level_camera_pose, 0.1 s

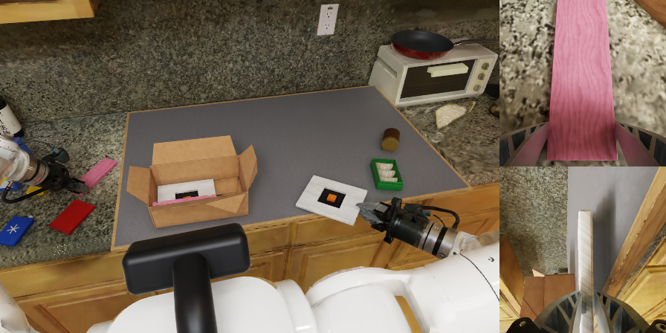R 281 653 520, -74 17 65, 13 99 -10, 11. L -520 723 658, 22 86 46, 91 0 -42, 52. Camera 735, 0 69 72, 100 0 0
R570663380426517565513599490011 L370681415522586546591500458052

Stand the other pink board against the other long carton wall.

R570666380426518564514598488000 L370681415522586546591500458011
